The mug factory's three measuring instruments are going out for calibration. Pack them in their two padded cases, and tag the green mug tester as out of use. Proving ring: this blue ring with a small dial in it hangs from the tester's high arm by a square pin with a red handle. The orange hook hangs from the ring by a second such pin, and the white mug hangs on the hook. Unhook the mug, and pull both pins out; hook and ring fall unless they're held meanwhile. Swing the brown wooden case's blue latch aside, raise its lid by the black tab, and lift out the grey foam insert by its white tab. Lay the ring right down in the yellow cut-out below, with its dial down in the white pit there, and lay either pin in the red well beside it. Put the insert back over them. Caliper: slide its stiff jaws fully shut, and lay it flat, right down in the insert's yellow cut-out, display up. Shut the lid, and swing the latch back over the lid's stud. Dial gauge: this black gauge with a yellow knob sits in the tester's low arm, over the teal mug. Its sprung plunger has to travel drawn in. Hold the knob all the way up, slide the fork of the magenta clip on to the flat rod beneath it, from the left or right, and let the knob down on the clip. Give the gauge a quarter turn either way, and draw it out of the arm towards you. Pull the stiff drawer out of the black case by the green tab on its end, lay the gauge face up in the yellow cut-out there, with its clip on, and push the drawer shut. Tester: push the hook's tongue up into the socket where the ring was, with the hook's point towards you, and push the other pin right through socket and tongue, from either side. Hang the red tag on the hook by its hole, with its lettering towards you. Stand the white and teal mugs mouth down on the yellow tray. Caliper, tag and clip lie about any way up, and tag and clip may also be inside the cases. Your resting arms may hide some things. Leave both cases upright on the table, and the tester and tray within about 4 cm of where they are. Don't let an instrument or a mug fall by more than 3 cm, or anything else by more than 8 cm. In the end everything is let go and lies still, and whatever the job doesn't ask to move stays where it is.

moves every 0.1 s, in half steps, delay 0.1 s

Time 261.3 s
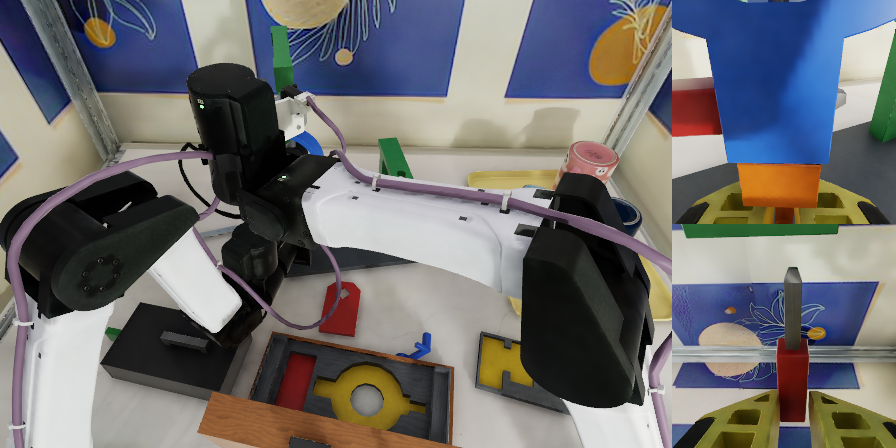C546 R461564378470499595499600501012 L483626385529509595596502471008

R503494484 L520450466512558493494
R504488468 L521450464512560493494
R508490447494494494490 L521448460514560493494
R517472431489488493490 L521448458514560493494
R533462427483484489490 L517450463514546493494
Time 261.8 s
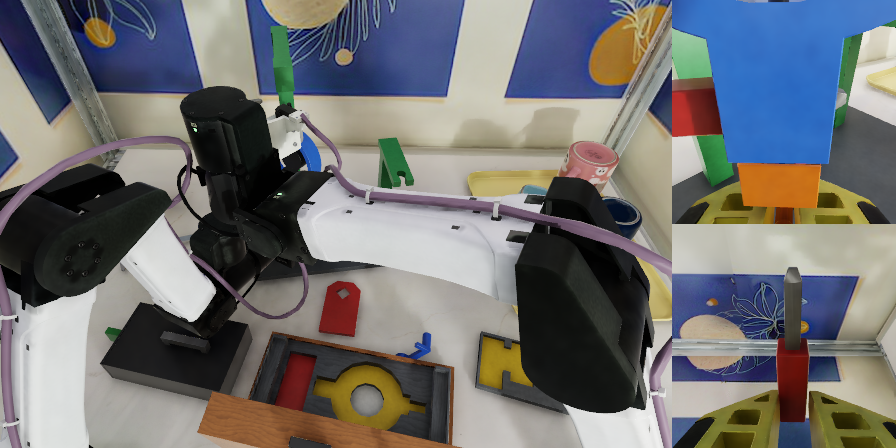C546 R459571374468505594506600497012 L485626384557509581582499443008

R539458429479480487490 L516450467514530495494
R535478431475476484490 L514450473514518495494
R529510430468472476490 L509450479514512495494
R523538428464468471490 L503450484514508495494
R523550424462468469490 L501450486514504495494
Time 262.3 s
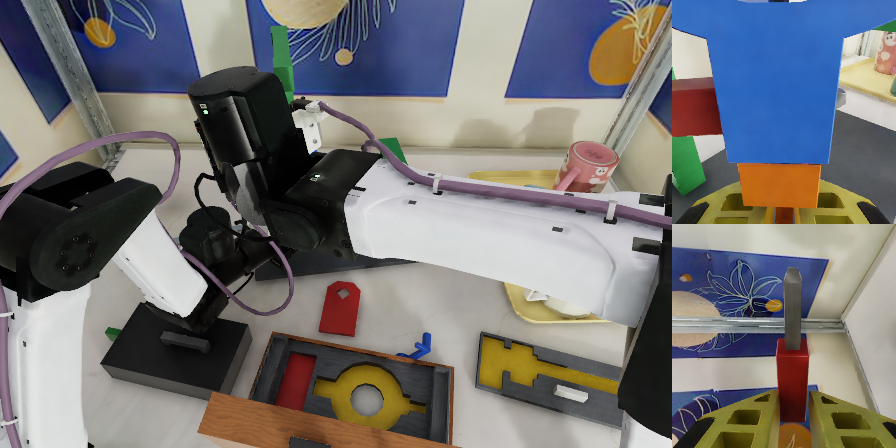C546 R464570363459522589519597485012 L487626381569509572572497431008

R526552422462468471490 L497456490512502495494
R530548420464470473490 L495474492508500497494
R532546419464470473490 L496496494
R532546419464470475490 L496512496
R532548417464470473490 L496512500
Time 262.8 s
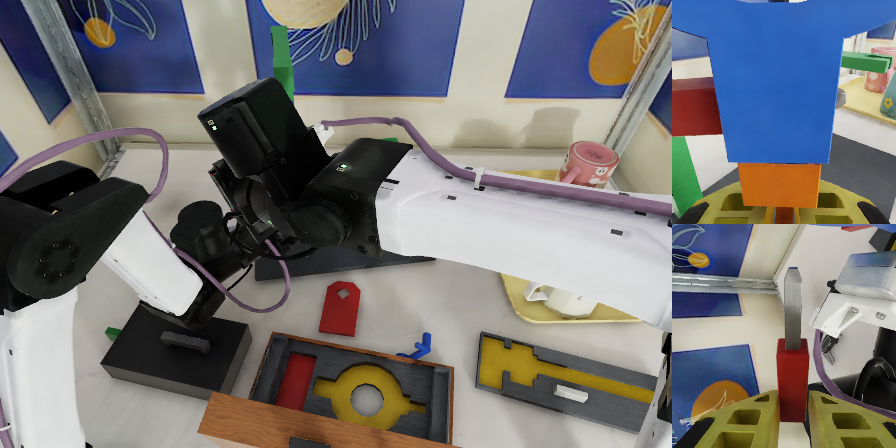C546 R467584351451550572543585470012 L487619379570502571571500429008

R534552417466470472490 L498508502
R534552417466470470490 L498508502
R536552417466468470490 L498508502
R529528436476476480490 L498508502
R528530438476476480490 L498506502
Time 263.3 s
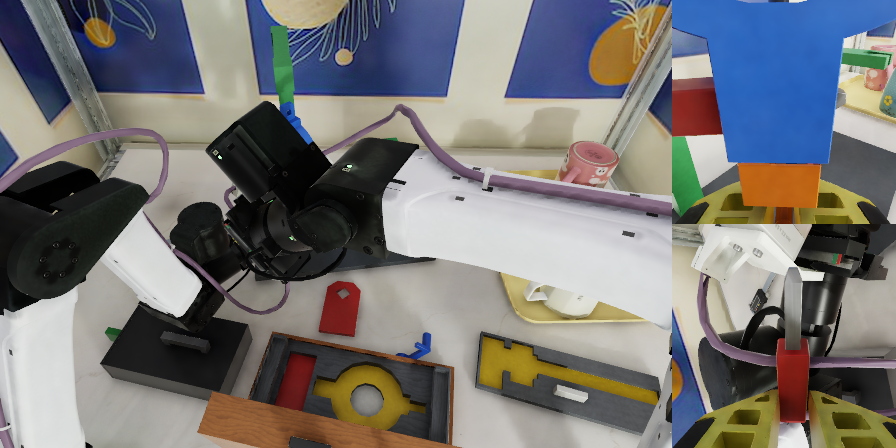C546 R471598339452572550563568462012 L487619379570502571571500429008

R529540436474476478490 L498506502
R526532444479480481490 L498506502
R528544440476478478490 L500506502
R527556436472476474490 L500506502
R526550446476480478490 L500506502
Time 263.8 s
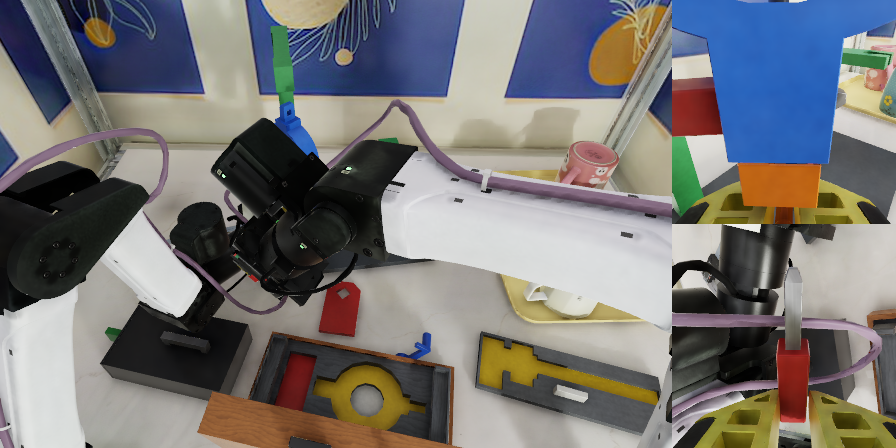C546 R474605331455582535574556463012 L487619379570502571571500429008

R526564442472478474490 L500506502
R529572436470476470490 L500504502
R528560444474480474490
R530564438472478472490
R533564433470476470490
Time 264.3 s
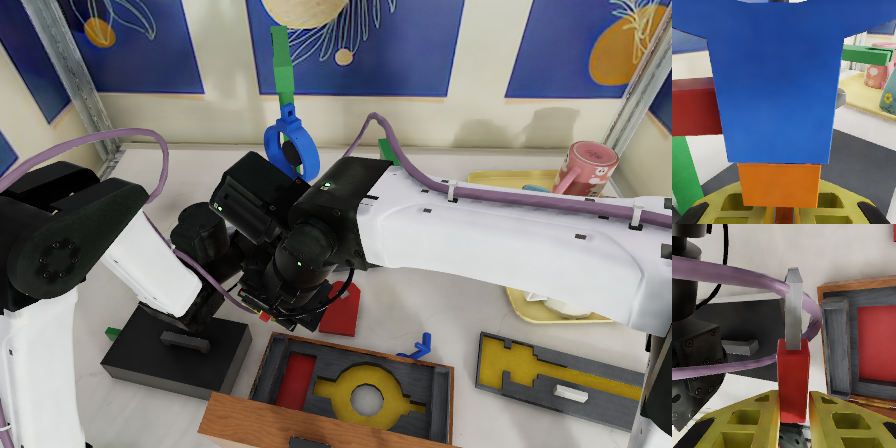C546 R476615323464591519585541466012 L487620379570503571571500429008

R532554442474480474490
R534556439472480474490
R534550441474482474490
R534550443474482474490
R533540452476486478490
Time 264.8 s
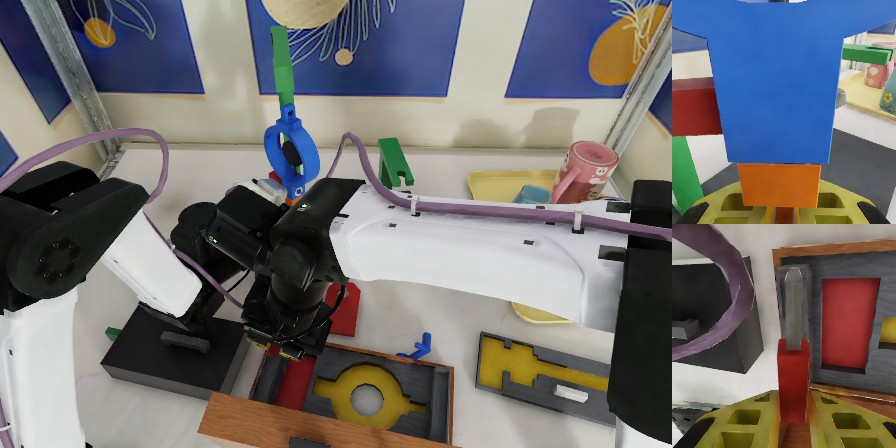C546 R478625316473596504592527473012 L487620379570503571571500429008

R529534460481490481490
R526528468485494487490
R526530472487496487490
R524532472487496487490
R516526477489496489490
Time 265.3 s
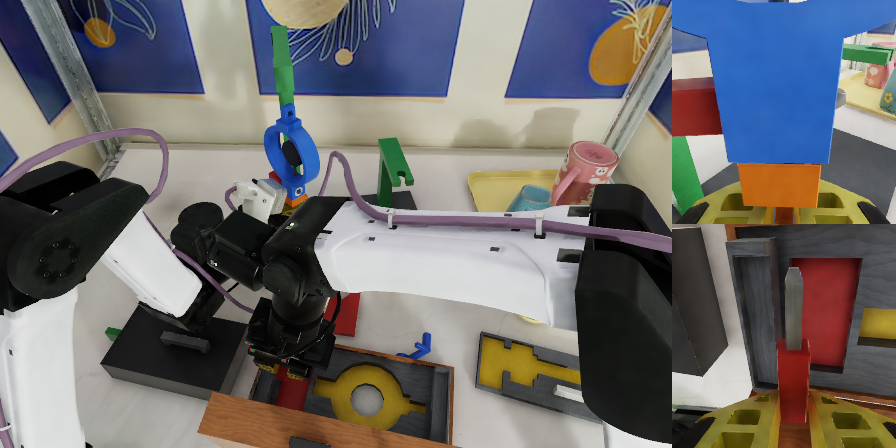C546 R481632312480598496595519476012 L487620379570503571571500430008

R515522479491496493490
R513520481491498493490
R513522481491498493490
R509516483492498495490
R511512483492498495490
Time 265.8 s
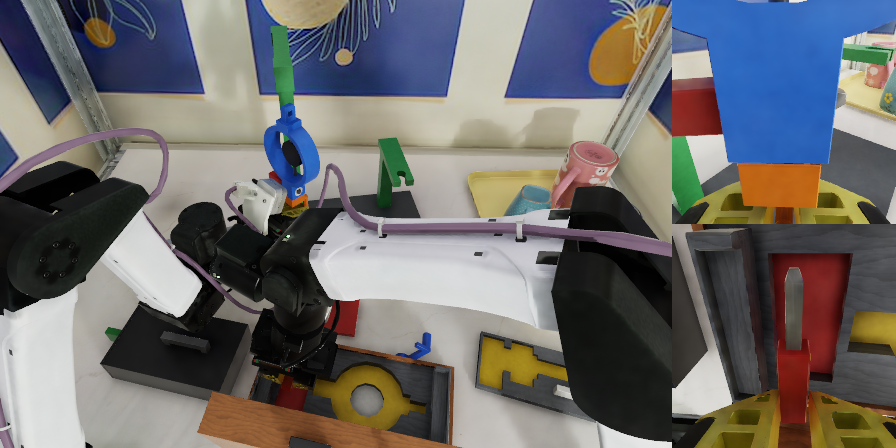C546 R482636311482598494596516477012 L487620379570503571571500430008

R509506485494498494490
R509504485494500494490
R509504487494500494490
R509504487494500494490
R509502487494500494490
R509500489496500496490
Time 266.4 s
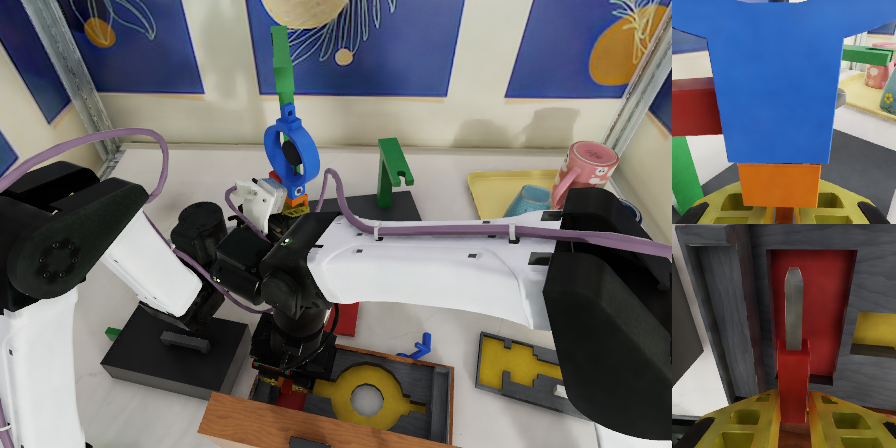C546 R481637310483598493596515478012 L487620379570503571571500430008

R509498491
R510498493
R508498495
R506498498
R504498500
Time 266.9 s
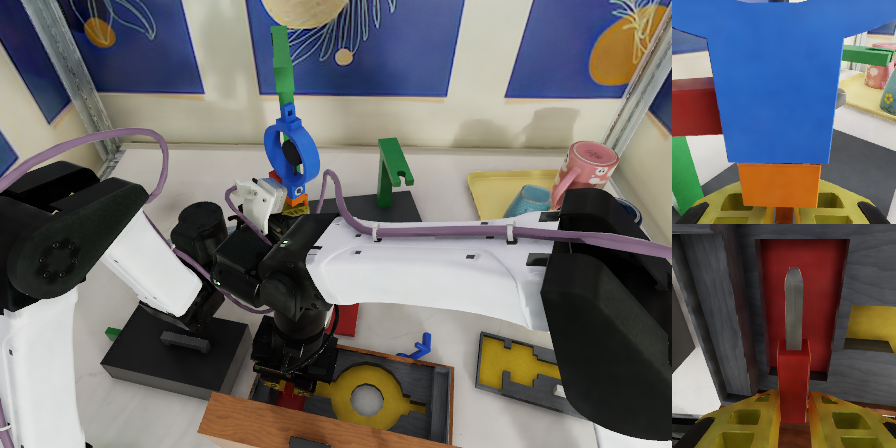C546 R482637309484598491597514478012 L487620379570503571571500430008

hold
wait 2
R496510504506502500490
R493520509510502501490
R491518511512502503490
R485520515514502505490
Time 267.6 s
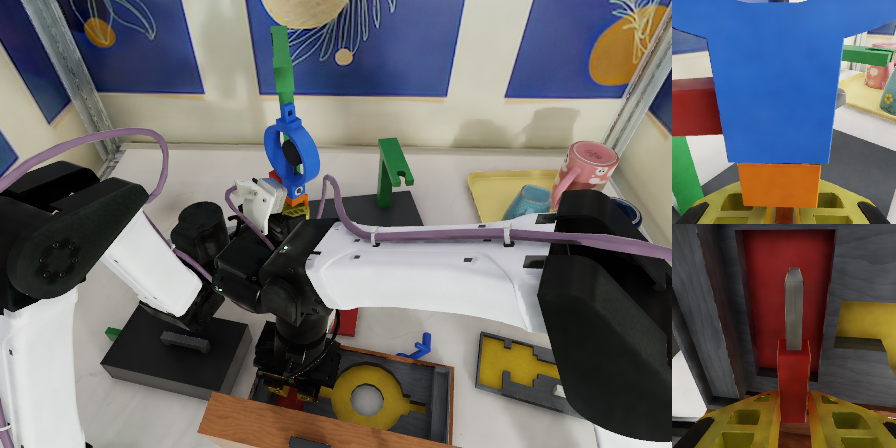C546 R484639307486599490597511478012 L487620379570503571571500430008

R481518521514502505490
R481516521514502505490
R483514521514502505490
R487518517512502503490
R491520517510502501490
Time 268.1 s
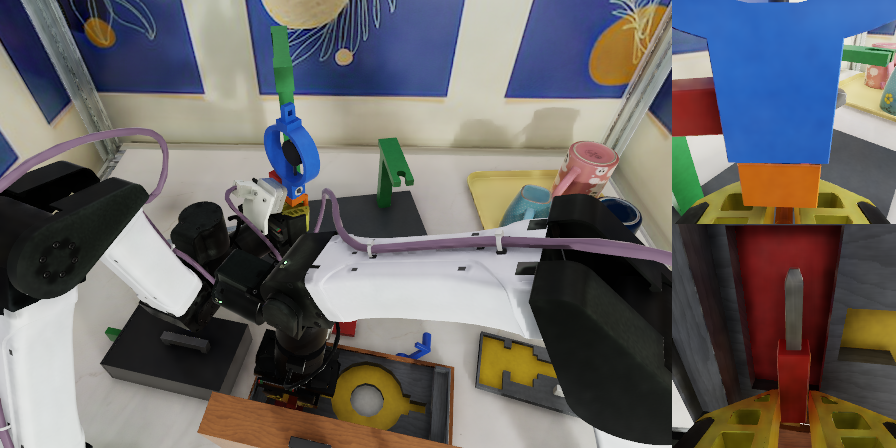C546 R483642307486599492597512479012 L487620379570503571571500430008

R491522517508504501490
R491520517508504501490
R491518517508504501490
R489514519508502501490
R489512519508502501490
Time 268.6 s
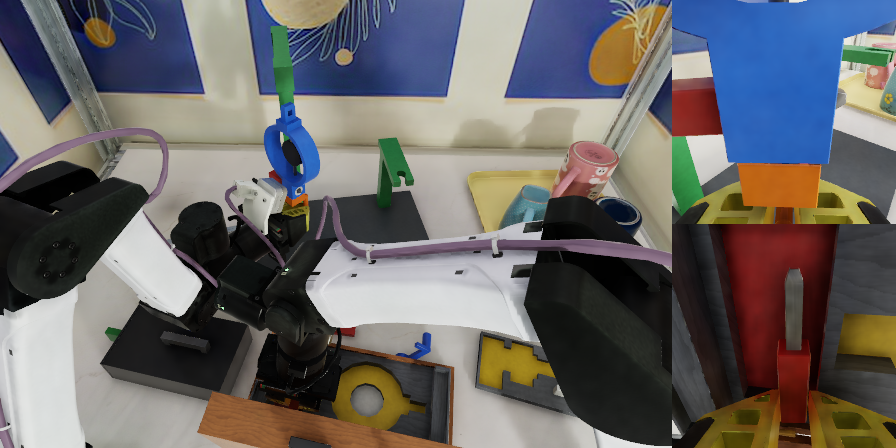C546 R484644307486599493597512479012 L487620379570503571571500430008

R489512519508502501490
R489512519508502501490
R491510515508502501490
R493504513506502502490
R496500506
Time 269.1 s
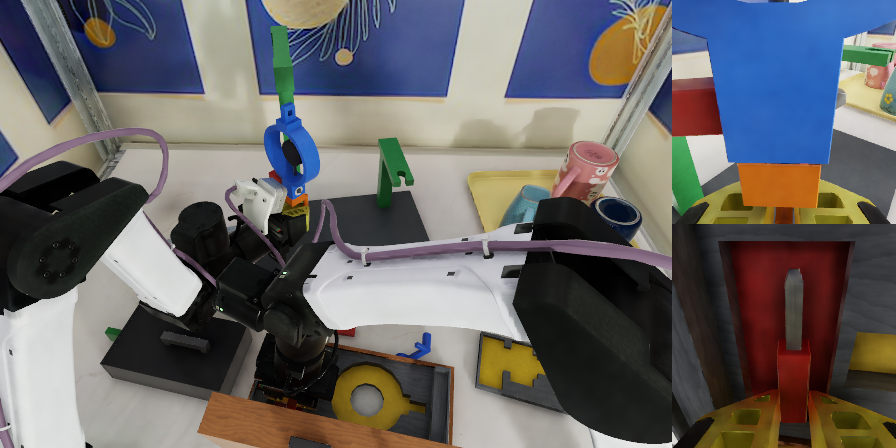C546 R483645309485599495597513479012 L487620379570503571571500430008

hold
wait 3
R500502498
R500504498
R500504498498500500514
R500502498498500500510
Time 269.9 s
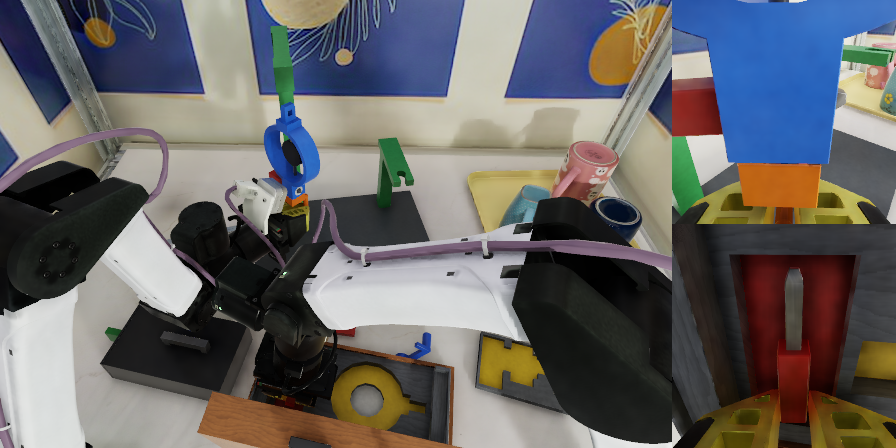C546 R482645309485599497597514478013 L487620379570503571571500430008

R500502498500500500507
R504504498
R510490495498498496500
R516474495
R524446500498496500500 L513492483502514500494
R530418506500492504500 L524484468502526502494
R535406508502490506500 L529480462502532502494
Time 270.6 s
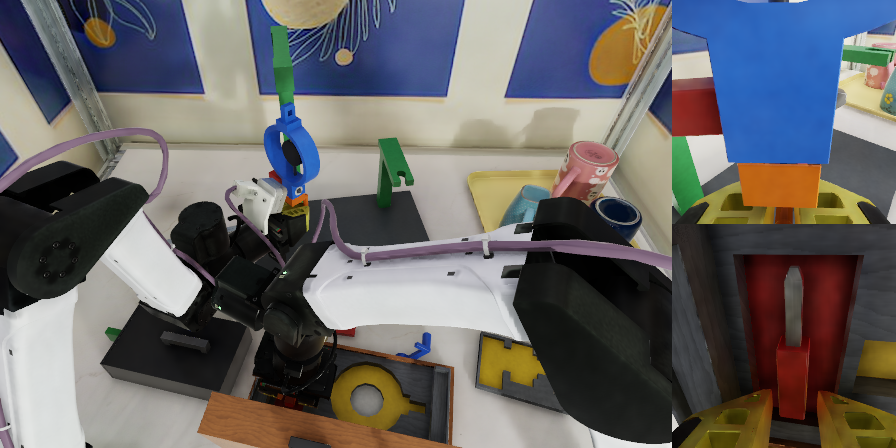C546 R482644309485599497597514479021 L487620379571503570570500429008

R545394513507482516500 L539472451504540504494
R558396520510476523500 L544462445506546504494
R563412517510474521500 L542452447508544503494
R569422513512468525500 L546442439510550501494
R567428509514460527500 L549440430510554503494
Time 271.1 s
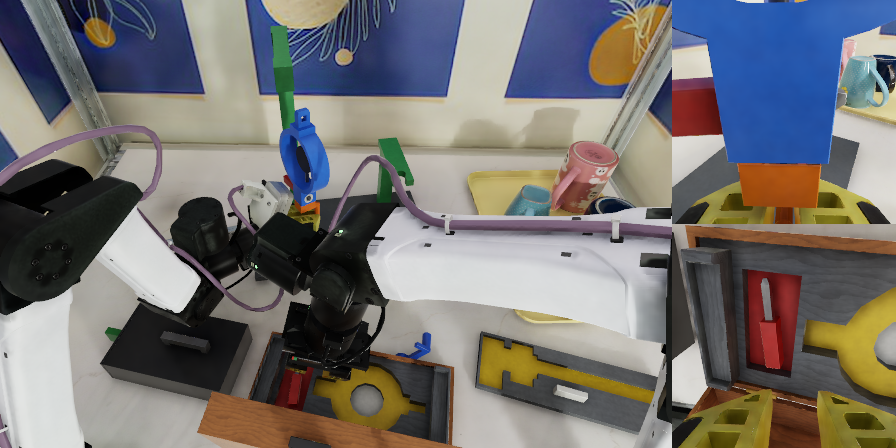C546 R492630312478597501597522488021 L493618373583504555555500417008

R548444505512466523500 L538454441508546503494
R537440509518464529500 L541456435506550504494
R533442508522460532500 L547458426504554506494
R541442511529456534506 L552454416504560506494
R535434517535454538506 L554448412504564506494
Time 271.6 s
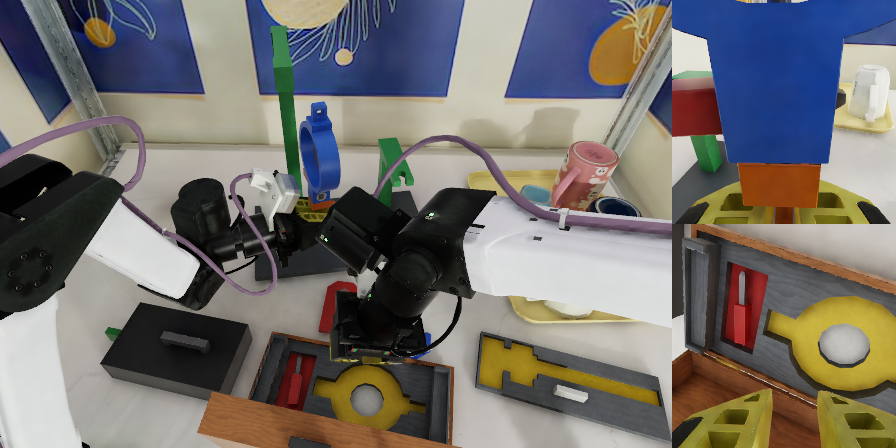C546 R504624313468595504595531507022 L499612366594503533533504406008

R521436519541452537500 L557448404504568506494
R517442519543452537500 L559452397503570508494
R512444521545452535500 L540468413500554506494
R506442524547454535500 L521482432496536506494
R498440528550454532500 L508492449494522504494
